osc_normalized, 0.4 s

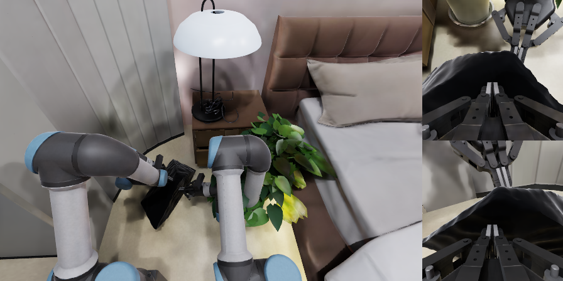R 465 109 169, 27 86 -43, 93 -34 -11, 1. L 513 180 206, -1 -59 -81, -100 4 -1, 1. Camera -105 -23 1187, 68 -3 -73, -4 -100 0

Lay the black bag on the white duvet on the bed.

[-0.012, -0.011, -0.009, 0.001, -0.001, 0.010, 0.99, -0.013, -0.013, -0.002, 0.000, 0.000, 0.000, 0.99]
